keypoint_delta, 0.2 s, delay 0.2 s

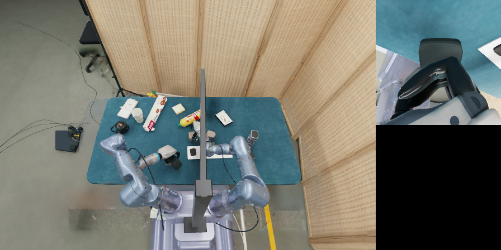R 22 1195 674, -65 76 -5, -8 -1 100, 69, tips -26 87 121, -39 145 132, -35 80 77, -48 80 63, -63 77 56. L -99 1186 462, 41 81 -42, 71 0 70, 46, tips 14 95 113, 33 135 133, 34 76 83, 44 79 65, 61 78 58. Camera 1266, -1 85 53, 100 1 0

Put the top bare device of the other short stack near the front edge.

R498508499501500495501500507t500501499i500500500 L500500500488500488512500512t500500500i500499500
